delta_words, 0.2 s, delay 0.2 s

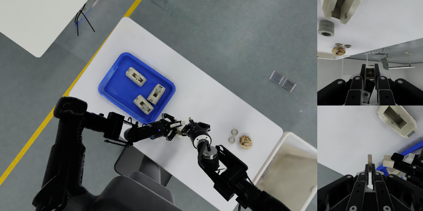R 158 826 -54, -8 91 40, -98 0 -19, 8. L 102 855 -61, 83 54 17, -18 -2 98, 17. Camera 1003, 0 100 3, 100 0 0

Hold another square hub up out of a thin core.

R right 0 tipaway 0 close 7 L left 4 up 2 near 1 tipnear 2 tipleft 2 close 6
